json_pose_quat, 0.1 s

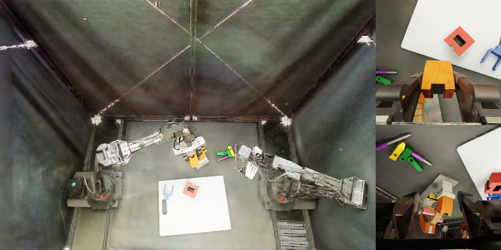R 107 -235 175, 24 52 -82, -91 42 0, 56. L 114 -10 185, -35 -20 -92, -41 91 -4, 40. Camera -210 14 1247, 44 1 -90, 1 -100 0
{"right": {"position": [0.107, -0.235, 0.175], "rotation": [0.254, -0.514, 0.803, 0.163], "gripper": 0.056}, "left": {"position": [0.114, -0.010, 0.185], "rotation": [0.196, 0.199, -0.958, 0.061], "gripper": 0.040}}

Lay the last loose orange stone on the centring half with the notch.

{"right": {"rotation": [0.254, -0.513, 0.803, 0.164], "gripper": 0.057}, "left": {"position": [0.145, -0.022, 0.195], "rotation": [0.223, 0.218, -0.947, 0.077], "gripper": 0.000}}
